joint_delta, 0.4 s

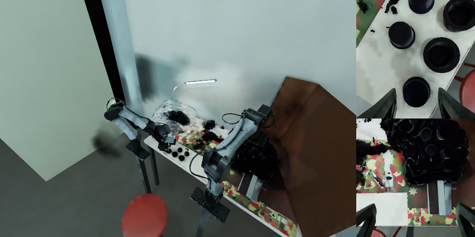R joints -12 77 99 -83 -7 -11, 279 -351 326, 49 1 -87, 1 -100 -1, 98. L joints -54 64 23 -20 -1 6, 146 115 40, 29 -38 -88, -85 -52 -6, 51. Camera -382 -388 881, 63 49 -61, 62 -79 0

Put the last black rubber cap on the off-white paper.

L524475696241438472501
